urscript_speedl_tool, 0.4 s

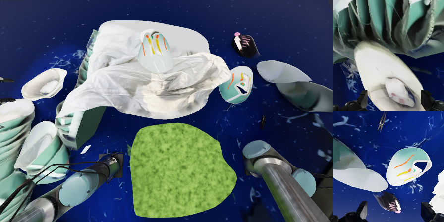R 634 227 131, 0 87 49, -100 2 -3, 87. L -708 416 166, 9 90 43, -39 43 -81, 88. Camera 663, 1 99 16, 100 -1 0

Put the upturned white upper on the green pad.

speedl(in_tool([0.000, 0.000, 0.000, 0.00, 0.00, 0.00]), a=5) # right
rq_move(1) # right
speedl(in_tool([-0.077, 0.107, 0.021, 0.08, -0.01, -0.35]), a=5) # left
rq_move(0) # left
